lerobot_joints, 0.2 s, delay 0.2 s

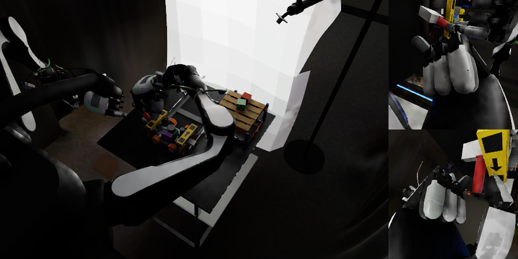R joints -9 -101 97 65 -54 -140, 379 105 97, -64 -1 -77, -4 -100 4, 26, tips 36 97 70, 38 46 75, 23 74 6, 39 72 -7, 54 70 -19. L joints 79 -45 66 41 -87 82, 350 223 65, 7 -28 -96, -1 -96 28, 33, tips 35 -103 74, 36 -44 77, 19 -74 13, 34 -73 -1, 49 -73 -14. Camera -164 -429 899, 55 34 -77, 53 -85 0
{"right_j1.pos": -9.1, "right_j2.pos": -101.0, "right_j3.pos": 97.2, "right_j4.pos": 64.7, "right_j5.pos": -54.1, "right_j6.pos": -140.0, "right_grip.pos": 28, "right_thumb_x.pos": 36.3, "right_thumb_y.pos": 97.0, "right_thumb_z.pos": 69.9, "right_index_x.pos": 37.5, "right_index_y.pos": 45.7, "right_index_z.pos": 74.6, "right_middle_x.pos": 23.1, "right_middle_y.pos": 74.3, "right_middle_z.pos": 5.8, "right_ring_x.pos": 38.7, "right_ring_y.pos": 72.4, "right_ring_z.pos": -6.9, "right_little_x.pos": 54.2, "right_little_y.pos": 70.5, "right_little_z.pos": -19.4, "left_j1.pos": 78.8, "left_j2.pos": -45.2, "left_j3.pos": 65.8, "left_j4.pos": 40.9, "left_j5.pos": -87.1, "left_j6.pos": 81.6, "left_grip.pos": 35, "left_thumb_x.pos": 35.3, "left_thumb_y.pos": -103.1, "left_thumb_z.pos": 74.5, "left_index_x.pos": 35.8, "left_index_y.pos": -44.4, "left_index_z.pos": 77.2, "left_middle_x.pos": 19.3, "left_middle_y.pos": -73.6, "left_middle_z.pos": 13.4, "left_ring_x.pos": 34.0, "left_ring_y.pos": -73.2, "left_ring_z.pos": -0.6, "left_little_x.pos": 48.6, "left_little_y.pos": -72.9, "left_little_z.pos": -14.3}

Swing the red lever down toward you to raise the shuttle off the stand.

{"right_j1.pos": -5.8, "right_j2.pos": -101.7, "right_j3.pos": 99.3, "right_j4.pos": 63.2, "right_j5.pos": -56.8, "right_j6.pos": -137.1, "right_grip.pos": 35, "right_thumb_x.pos": 36.4, "right_thumb_y.pos": 96.6, "right_thumb_z.pos": 69.8, "right_index_x.pos": 37.5, "right_index_y.pos": 46.1, "right_index_z.pos": 74.5, "right_middle_x.pos": 23.1, "right_middle_y.pos": 74.3, "right_middle_z.pos": 5.8, "right_ring_x.pos": 38.8, "right_ring_y.pos": 72.4, "right_ring_z.pos": -6.8, "right_little_x.pos": 54.2, "right_little_y.pos": 70.5, "right_little_z.pos": -19.4, "left_j1.pos": 78.8, "left_j2.pos": -45.2, "left_j3.pos": 65.8, "left_j4.pos": 40.9, "left_j5.pos": -87.1, "left_j6.pos": 81.6, "left_grip.pos": 39, "left_thumb_x.pos": 35.4, "left_thumb_y.pos": -103.1, "left_thumb_z.pos": 74.5, "left_index_x.pos": 35.8, "left_index_y.pos": -44.8, "left_index_z.pos": 77.1, "left_middle_x.pos": 19.3, "left_middle_y.pos": -73.6, "left_middle_z.pos": 13.4, "left_ring_x.pos": 34.0, "left_ring_y.pos": -73.2, "left_ring_z.pos": -0.6, "left_little_x.pos": 48.5, "left_little_y.pos": -72.9, "left_little_z.pos": -14.4}
